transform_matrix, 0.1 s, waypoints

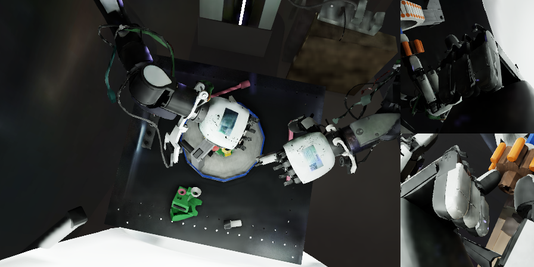R 445 17 233, -48 13 -87, -28 -96 1, 18, tips 20 93 71, 20 49 76, 16 74 8, 35 72 0, 52 73 -14. L 477 146 214, -41 -73 -54, 85 -53 7, 89, tips 30 -127 71, 26 -12 75, 20 -72 11, 36 -69 -3, 50 -67 -14. Camera 735 22 1182, -25 -5 -97, -22 98 0
right matrix: 0.831 -0.284 -0.478 0.445 -0.252 -0.959 0.131 0.017 -0.496 0.011 -0.868 0.233; gripper: 0.018; thumb: 0.020 0.093 0.071; index: 0.020 0.049 0.076; middle: 0.016 0.074 0.008; ring: 0.035 0.072 0.000; little: 0.052 0.073 -0.014
left matrix: 0.334 0.848 -0.411 0.477 0.431 -0.526 -0.733 0.146 -0.838 0.068 -0.541 0.214; gripper: 0.089; thumb: 0.030 -0.127 0.071; index: 0.026 -0.012 0.075; middle: 0.020 -0.072 0.011; ring: 0.036 -0.069 -0.003; little: 0.050 -0.067 -0.014

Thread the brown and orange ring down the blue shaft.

right matrix: 0.829 -0.285 -0.480 0.446 -0.253 -0.958 0.132 0.017 -0.498 0.012 -0.867 0.230; gripper: 0.000; thumb: 0.020 0.093 0.072
left matrix: 0.340 0.844 -0.414 0.477 0.428 -0.531 -0.732 0.146 -0.838 0.071 -0.542 0.214; gripper: 0.095; thumb: 0.030 -0.126 0.071; index: 0.027 -0.014 0.075
